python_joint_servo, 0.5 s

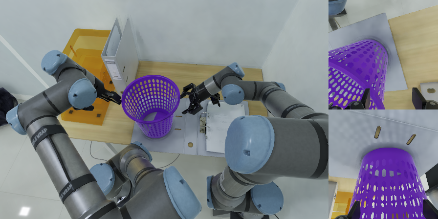R joints 90 -85 122 -109 -43 -295, 389 20 154, -21 73 -65, -96 -28 0, 87. L joints -45 -53 -122 -98 71 241, 312 305 292, 18 -27 -94, 30 93 -21, 61. Camera -112 5 992, 49 10 -87, 10 -99 -5
right.servo_j([1.564, -1.477, 2.135, -1.905, -0.753, -5.146])
right.gripper.move(0.087)
left.servo_j([-0.789, -0.934, -2.124, -1.717, 1.241, 4.214])
left.gripper.move(0.061)

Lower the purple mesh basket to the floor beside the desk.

right.gripper.move(0.088)
left.servo_j([-0.995, -1.013, -2.048, -1.653, 1.365, 3.795])
